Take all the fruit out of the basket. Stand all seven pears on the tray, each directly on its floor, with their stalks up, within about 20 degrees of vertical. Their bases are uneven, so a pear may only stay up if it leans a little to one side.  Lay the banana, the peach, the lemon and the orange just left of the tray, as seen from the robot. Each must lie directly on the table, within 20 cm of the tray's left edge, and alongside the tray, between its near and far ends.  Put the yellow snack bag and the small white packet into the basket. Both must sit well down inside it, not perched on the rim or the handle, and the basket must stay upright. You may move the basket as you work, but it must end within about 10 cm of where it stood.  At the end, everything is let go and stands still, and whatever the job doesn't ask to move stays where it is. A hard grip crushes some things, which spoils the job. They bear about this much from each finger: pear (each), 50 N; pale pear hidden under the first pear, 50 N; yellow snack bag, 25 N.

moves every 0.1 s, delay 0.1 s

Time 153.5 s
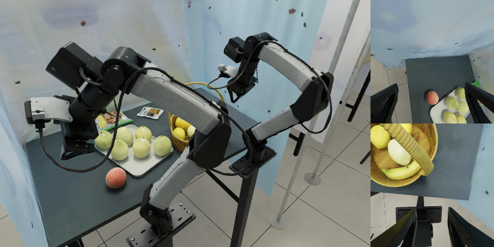C535 R548624463489595528570487570045 L426593361431573502459459581097

R473509483506501511500 L505501492503492497500
R468508486507501514500 L506504495502495496500
R452509489509500518500 L506505498501497496500
R436510493511500523500 L506505499501498496500
R426517500514500524500 L506505499501498497500
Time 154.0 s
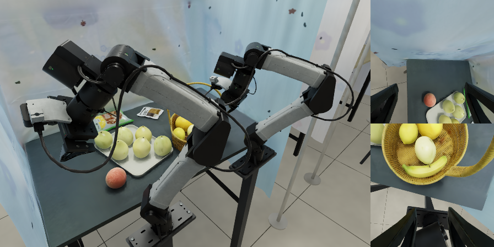C535 R538630451479594527558490581045 L426592358431573500453457577097

R422523507516500524500 L506504498500498497500
R427528520518502520500 L505504498
R434528529520502519500 L504503499
R451523537519503517500 L503501499
R466520541519503515500 L501500498
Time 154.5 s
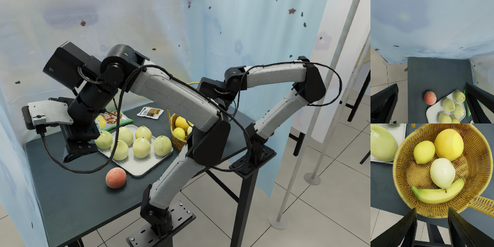C535 R519647453471588539554482582045 L427593358434575499451457576097

R477513538516503514500
R484513530515502511500
R487508522512501510500
R489506517511501509500
R491503514509501509500
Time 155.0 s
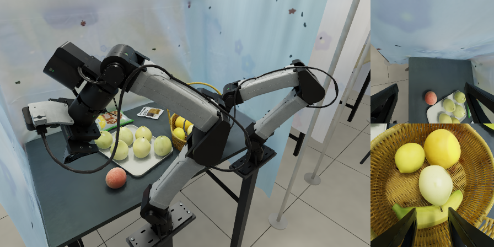C535 R517659462470582549556474578045 L427593358434575499450458576097

R493502512508501508500
R492497511507502508500
R490492510506502509500
R489489509506502509500
R490490508506502509500
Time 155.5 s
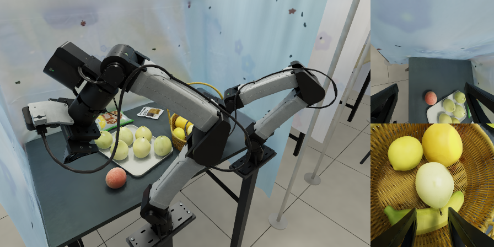C535 R518662463470581550555472578045 L427593358434575498450458576097

R491491508506502508500
R491491508506502508500
R491491506505502508500
R492492504504501507500
R494494503502501505500
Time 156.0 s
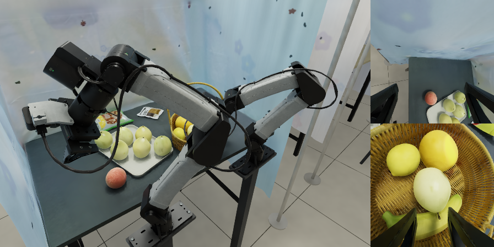C535 R517661465467577554558471576045 L427593358434575498450458576097

R497497501
hold
hold
hold
hold
R495503503500500502540
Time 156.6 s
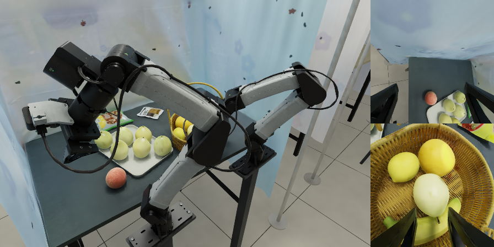C535 R516660466465575556559472575045 L427593358434575498450458576097

R489506506500500504540
R489510507500499504521
R490513508
R491513507
R490513505
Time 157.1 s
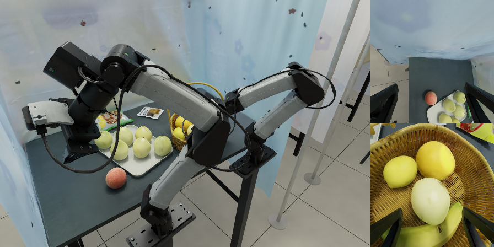C535 R514662468463573557562473574085 L427593358434575498450458576097

R490512505
R489512505499497500500
R489512506
R488512506499497501500
R489514507499497501500
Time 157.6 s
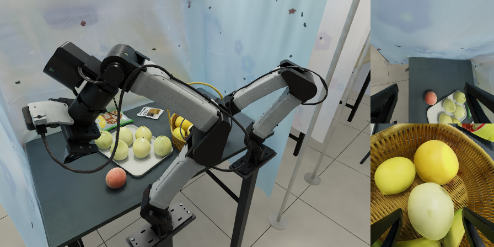C535 R512666471464573558562472574085 L427593358434575498450458576097

R489515508499497501500
R490515507498497500500
R492514506498497500500
R493513504498497500500
R496513502498497499500
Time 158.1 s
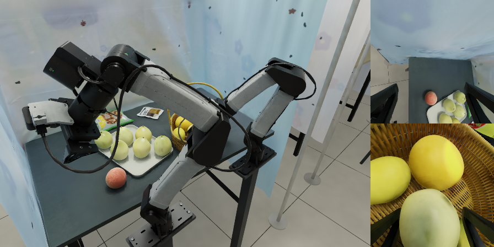C535 R510671475464573558562472573085 L427593358434575498450458576097

R497510500498497498500
R497507499498498499500
R497505498498498499500
R498505498497498499500
R498505498497498499500
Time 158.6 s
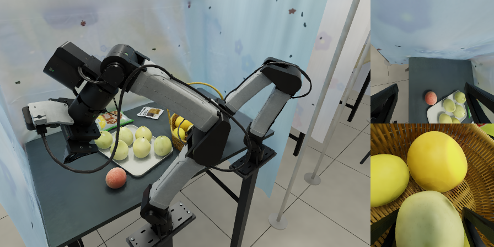C535 R510673476465573558562471573085 L427593358434575498450458576097

R498505498497498499500
R498504498
R497502499
R497500500
R498499500
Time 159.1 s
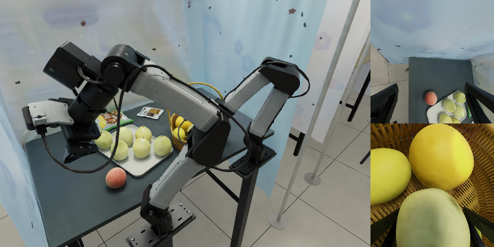C535 R510674475465575556560473575085 L427593358434575498450458576097

R498498501
R498497501
R498497501
R498497501
R498498501
R498497501
R498498501
R498498501
R499498501
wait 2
R500499500501500500493
R500499500501500500493
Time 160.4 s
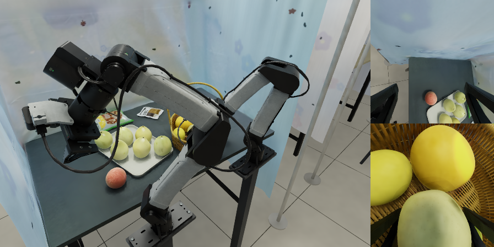C535 R509674475464575556560473575083 L427593358434575498451458576097

R500499500501500500486
R500500500501500500486
R500500500500500500486
R500500499500500500487
R500500499500500500493
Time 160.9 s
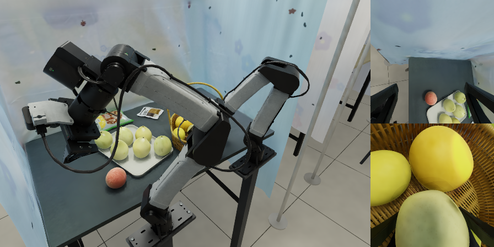C535 R509674475465575556560472575072 L427593358434575498451458576097

R500500499500500500493
R498495502501501502493
R497489505502501503490
R497486504502501503490
R497482503502501502490
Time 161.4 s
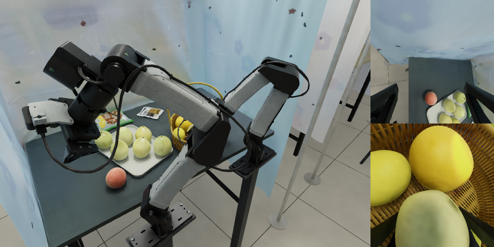C535 R509674475464575556560472575072 L427593358434575498451458576097

R498478503
R499477502
R501477502
R502477501
R503478500
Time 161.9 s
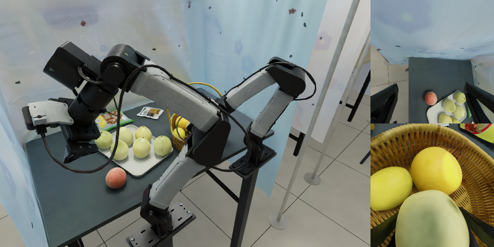C535 R508667476463573557561473575072 L427593358434575498451458576097

R503479500500500500490
R503485500
R503490500
R502494500
R501494500
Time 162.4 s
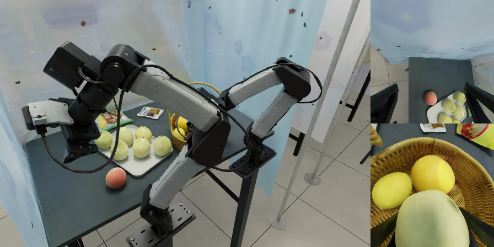C535 R508663476463573557561473575072 L427593358434575498451458576097

R500493500
R499492501
R499493501
R498495501
R500498500
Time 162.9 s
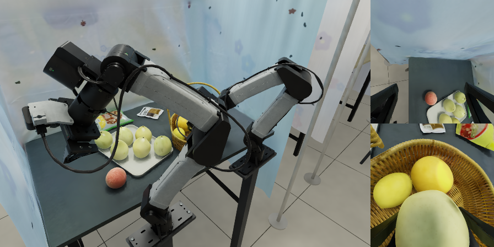C535 R508662476463573557561473575072 L427593358434575498451458576097

hold
hold
hold
hold
R504496496501499497490
R509492492502498494490
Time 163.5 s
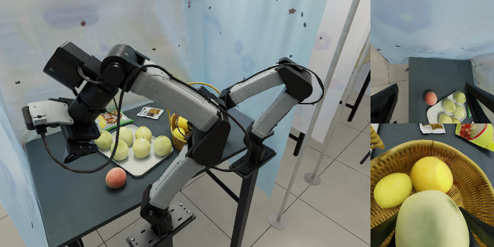C535 R509661476463573557561473575072 L427593358434575498451458576097

R509488485505493490490
R507486481508489487490
R503486477512483484490
R501484477514480482490
R497482479516478481490
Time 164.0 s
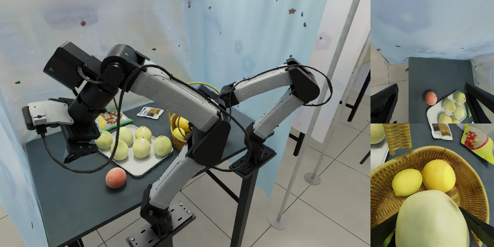C535 R508655468461573556546463581072 L427593358434575498451458576097

R494480481517477480490
R492482483518477480490
R491486484519476479490
R489492484519476478490
R487494485519476478490
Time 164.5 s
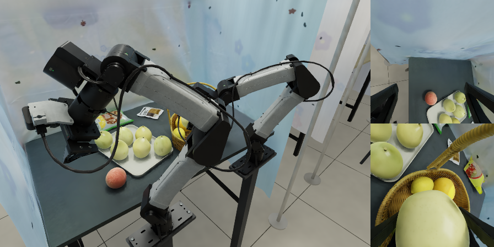C535 R502646458454570554511444582072 L427593358434575498451458576097

R484494484519475479490
R481494484520475479490
R479497484520474480490
R477499483521474480490
R476501483521474481490
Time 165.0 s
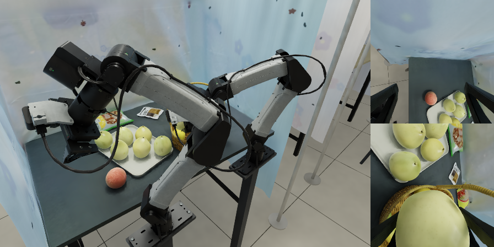C535 R493642450450570551472431567072 L427593358434575498451458576097

R473501482521474482490
R471503481520474483490
R469503480520474484490
R466505479520473485490
R464506478520473485490
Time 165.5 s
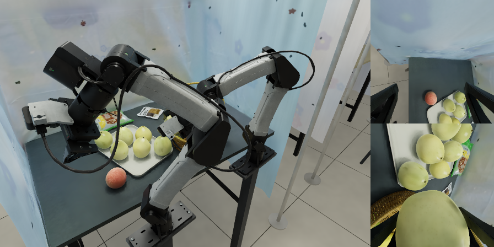C535 R483642442449571548438430536072 L427593358434575498451458576097

R464508477520473486490
R463510476519472486490
R464513475519472486490
R463515475519472486490
R462519474519472486490
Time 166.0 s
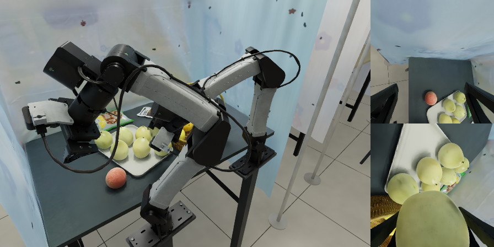C535 R470644434446571545420440497072 L427593358434575498451458576097

R462523474519471486490
R462527477518473486490
R463531480517474486490
R467534486514478488490
R471536491512481489490
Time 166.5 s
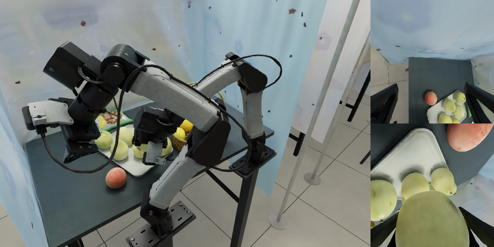C535 R457651427444571542418460460072 L427593358434575498451458576097

R477534497509487491490
R480531500506491494490
R488529503504495496490
R494528504502498497490
R497523502502499497490
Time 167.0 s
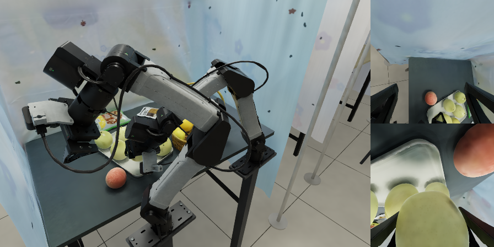C535 R450660426445573540422471445072 L427593358434575498451458576097

R499521501501499497490
R501520501501500497490
R501519501
R501519502
R501519502
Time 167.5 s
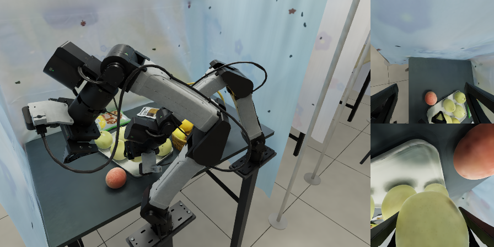C535 R449661425444573540422472444072 L427593358434575498451458576097

R502517502
R503512502
R503506502
R503504502
R503503501
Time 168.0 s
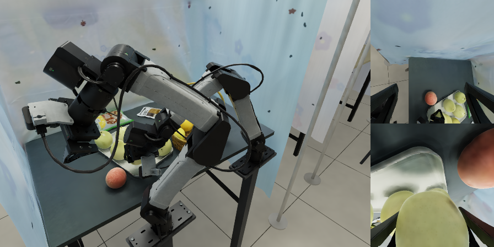C535 R449664426445573540422473444072 L427593358434575498451458576097

R503503501
R502501500
hold
hold
hold
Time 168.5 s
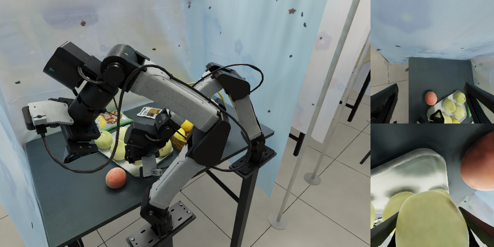C535 R450665426446574541422474444072 L427593358434575498451458576097

R498505502499500501490
R494511503499500502490
R496518503
R497523502499499500490
R499521500
R498516499
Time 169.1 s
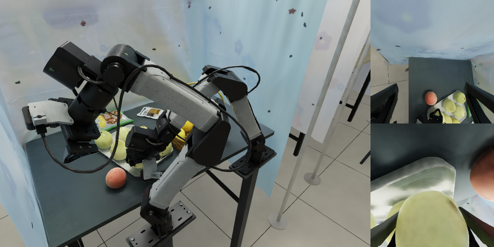C535 R450671427447574541421474445072 L427593358434575498451458576097

R497511499
R497508499500499501490
R497505499
R498504499
R499504499
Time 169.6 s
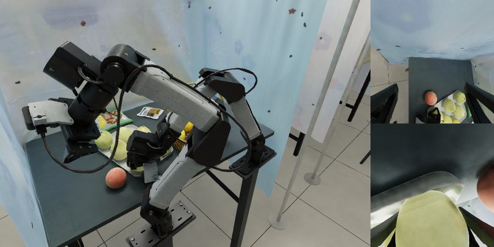C535 R450675427446574541421473444072 L427593358434575498451458576097

R499504499
R499504499
R500504499
R500504499
R501504499
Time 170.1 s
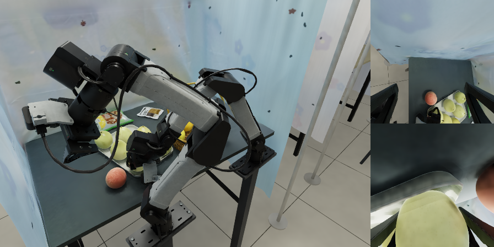C535 R449675427445573541422473444072 L427593358434575498451458576097

R501504500500500499520
R501503500499500499520
R501503500499500498514
R502499500
R502499500
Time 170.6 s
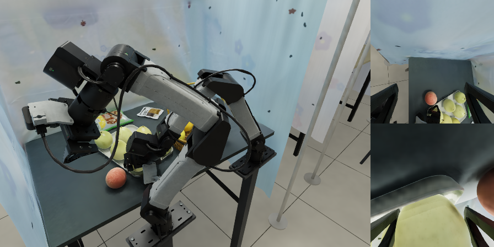C535 R449676427445573541422473444091 L427593358434575498451458576097

R502499500
R502499500
R502499500
R502499500
hold
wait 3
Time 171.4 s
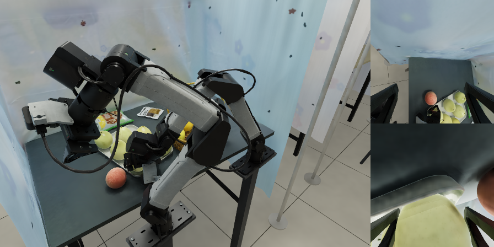C535 R449676427446574540422473444091 L427593358434575498451458576097

hold
R506493499501500499500
R511488499
R515481498501501498500
R517473496
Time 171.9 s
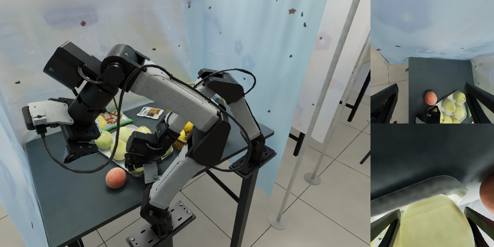C535 R451676428448575541421476444091 L427593358434575498451458576097

R519464495501501500500
R523460494502501500500
R527449495497506504500
R529440499492512509500
R533434512487520515500
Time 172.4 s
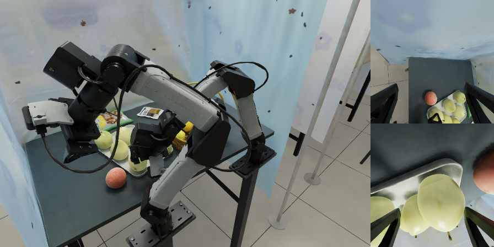C535 R458664427451577540419476447091 L427593358434575498451458576097

R536434521483526519500
R541443529480529520500
R543452535479531518500
R544459537478532518500 L500504511498505502500
R542461534477532519500 L500507522495510505500
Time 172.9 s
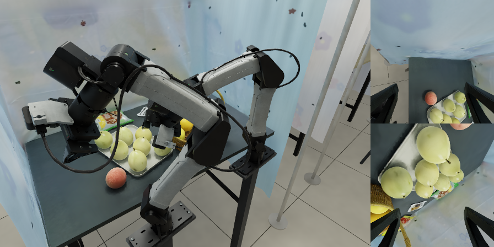C535 R471638436446574540416448482091 L427593358434575499451458576097

R543463532477531520500 L502514536493517506500
R543463531477531520500 L507516539493518507500
R543465530478531521500 L508515539493518509500
R542467529478531521500 L507516539494517509500
R541466528478531523500 L508517541494517510500
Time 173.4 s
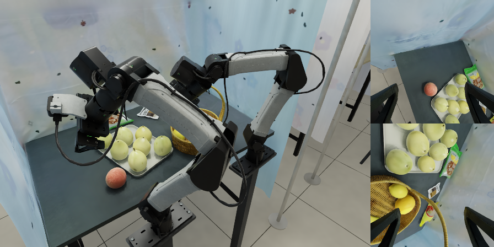C535 R488621450444572542434431531091 L431599377433572517482462591097

R540465527478531524500 L508517542494517511500
R539463526479530526500 L512517545495517512500
R537461524480530527500 L513517546496516513500
R536463522481530528500 L519518550497517514500
R535466521481531528500 L523518552498517515500
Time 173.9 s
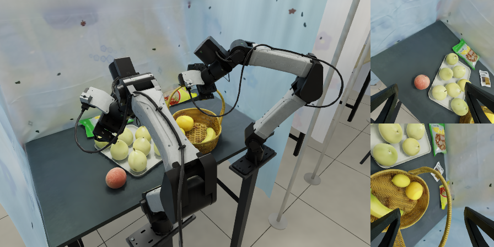C535 R505610463446569548474432568091 L440609399436568537522470593097

R535470520482531527500 L528519553498517515500
R534472519483531527500 L531519553498516516500
R533473517484531527500 L534522553497515516500
R532474516485531528500 L538524553497515516500
R532475516486532528500 L540523550498514517500
